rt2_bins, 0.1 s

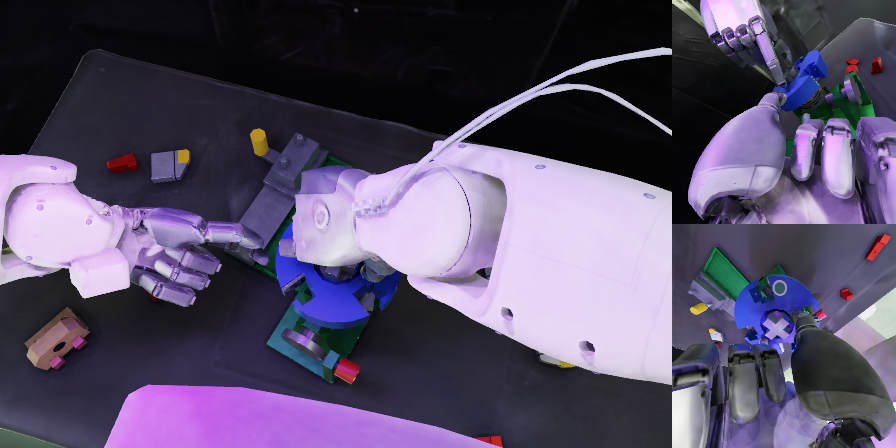R 397 48 222, 25 -6 -97, -23 -97 0, 57, tips -51 -60 202, -48 -126 203, -21 -75 99, -2 -79 92, 15 -87 82. L 382 145 191, -4 -100 0, 1 0 -100, 44, tips -51 71 199, -48 124 200, -20 75 102, 0 77 96, 19 83 84. Camera 187 3 796, 38 9 -92, 24 -97 0

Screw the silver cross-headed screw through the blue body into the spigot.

0 128 128 131 128 128 128 95 128 128 128 128 128 128 128 128 128 128 128 128 128 128 128 128 128 128 128 128 128 133 128 128 128 128 128 128 128 128 128 128 128 128 128 128 128
